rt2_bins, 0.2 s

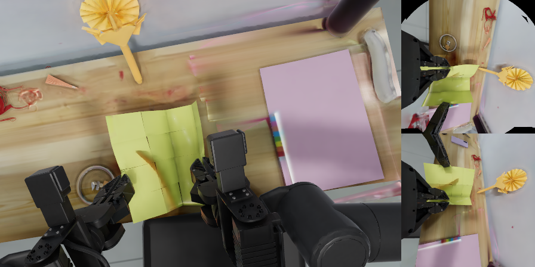R 296 34 163, 38 31 -87, 22 -95 -24, 9. L 263 187 165, 46 -10 -88, 21 -95 22, 9. Camera 301 5 852, 8 6 -100, 0 -100 -6

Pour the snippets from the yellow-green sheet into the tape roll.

0 132 115 122 124 135 123 255 135 115 124 130 136 124 255
